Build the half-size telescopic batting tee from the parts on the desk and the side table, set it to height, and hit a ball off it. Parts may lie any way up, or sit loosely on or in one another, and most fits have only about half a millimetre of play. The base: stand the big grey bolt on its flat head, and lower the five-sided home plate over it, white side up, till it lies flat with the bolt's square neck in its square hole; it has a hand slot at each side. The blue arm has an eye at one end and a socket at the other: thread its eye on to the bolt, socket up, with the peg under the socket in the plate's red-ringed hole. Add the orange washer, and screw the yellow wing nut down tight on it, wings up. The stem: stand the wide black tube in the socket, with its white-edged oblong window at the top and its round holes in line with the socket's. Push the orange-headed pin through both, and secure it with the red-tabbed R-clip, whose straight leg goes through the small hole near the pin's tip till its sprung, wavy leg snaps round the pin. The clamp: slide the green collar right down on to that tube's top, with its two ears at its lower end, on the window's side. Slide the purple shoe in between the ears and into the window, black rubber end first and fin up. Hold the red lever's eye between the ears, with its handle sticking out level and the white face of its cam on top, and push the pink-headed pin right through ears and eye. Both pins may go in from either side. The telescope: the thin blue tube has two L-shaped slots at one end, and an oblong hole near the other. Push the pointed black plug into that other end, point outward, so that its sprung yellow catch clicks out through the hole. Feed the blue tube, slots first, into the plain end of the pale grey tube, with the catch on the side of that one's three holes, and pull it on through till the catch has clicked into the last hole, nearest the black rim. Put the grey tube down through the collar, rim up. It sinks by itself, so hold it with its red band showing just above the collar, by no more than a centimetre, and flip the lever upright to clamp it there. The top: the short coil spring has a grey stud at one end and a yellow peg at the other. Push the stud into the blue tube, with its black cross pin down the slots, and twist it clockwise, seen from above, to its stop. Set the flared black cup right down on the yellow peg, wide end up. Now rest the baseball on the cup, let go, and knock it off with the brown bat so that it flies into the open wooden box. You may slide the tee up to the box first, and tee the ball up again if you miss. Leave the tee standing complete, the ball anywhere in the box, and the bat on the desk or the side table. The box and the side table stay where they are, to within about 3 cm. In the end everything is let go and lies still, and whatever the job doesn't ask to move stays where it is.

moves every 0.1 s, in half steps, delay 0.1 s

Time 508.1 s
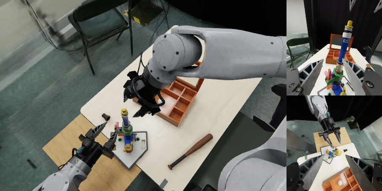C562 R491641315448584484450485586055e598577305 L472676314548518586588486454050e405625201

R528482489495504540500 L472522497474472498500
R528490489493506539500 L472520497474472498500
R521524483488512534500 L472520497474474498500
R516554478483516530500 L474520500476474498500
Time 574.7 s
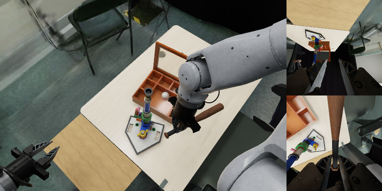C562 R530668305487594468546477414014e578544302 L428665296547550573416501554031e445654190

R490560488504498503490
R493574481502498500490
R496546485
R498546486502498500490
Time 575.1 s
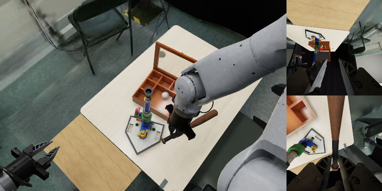C562 R528679303486595471547480414014e574551309 L428665296547550573416501554031e445654190

R491560492506498503490
R493574483504500501490
R496546485
R497546483500498500490
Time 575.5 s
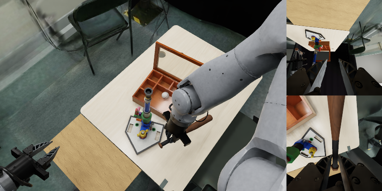C562 R526691302485595475547485413014e571559315 L428665296547550573416501554031e445654190

R491560490506498503490
R493574483504498501490
R499548484e470538519
R498548487502498500490
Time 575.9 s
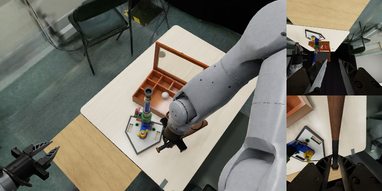C562 R525702301483596478548488413014e567568319 L428665296547550573416501554031e445654190

R491558492506498501490
R495562483504498501490
R498538486
R502530490
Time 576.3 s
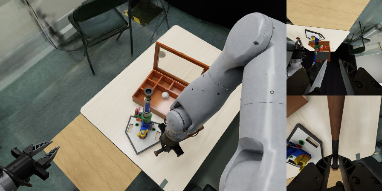C562 R523712300483597481549492413014e562577322 L428665296547550573416501554031e445654190

R498532498
R499534496
R499524494
R499518496
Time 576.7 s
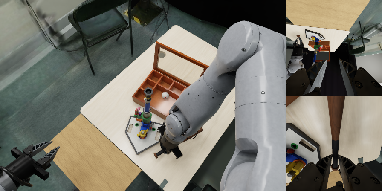C562 R523718299483597481549492413014e560582323 L428665296547550573416501554031e445654190

R498516498
R500516498
R500516498
R498512498
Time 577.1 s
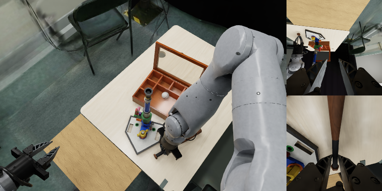C562 R523721299483597481549492413014e559585324 L428665296547550573416501554031e445654190

R498512498
R498512498
R500508498
hold
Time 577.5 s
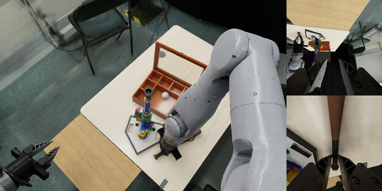C562 R523723299483597481549492413014e558587324 L428665296547550573416501554031e445654190

hold
hold
R498500500502500500518
R498500500502500500518
R500500498500500500514
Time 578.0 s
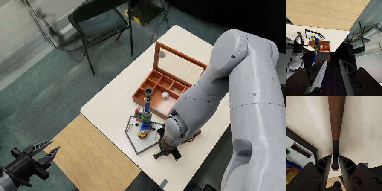C562 R523723299483597482549493413023e558588324 L428665296547550573416501554031e445654190

hold
hold
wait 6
R504486501
R505472505
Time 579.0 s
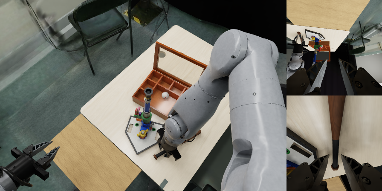C562 R523723299483597481549492413030e558587324 L428665296547550573416501554031e445654190

R506444513
R505426517
R499408516
R496398513
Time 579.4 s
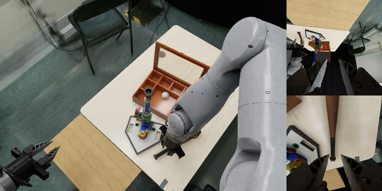C562 R525712299484597480549491414030e562577322 L428665296547550573416501554031e445654190

R494414513
R494436513
R497468508
R495488505
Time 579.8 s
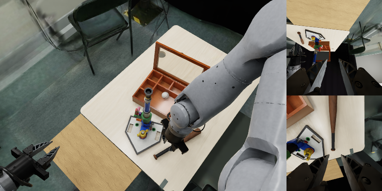C562 R525697300483597481549492413030e568564318 L428665296547550573416501554031e445654190

R499498504
R499498504
R499498504
hold
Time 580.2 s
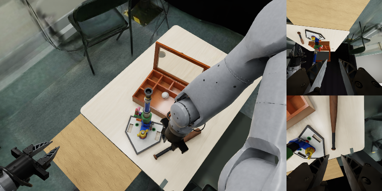C562 R525697300483597481549492413030e568563318 L428665296547550573416501554031e445654190

hold
hold
hold
hold
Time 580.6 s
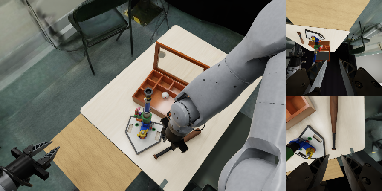C562 R525697300483597481549492413030e568563318 L428665296547550573416501554031e445654190

hold
hold
hold
hold
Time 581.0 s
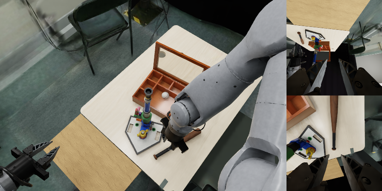C562 R525697301483597482549492413030e568563318 L428665296547550573416501554031e445654190

done
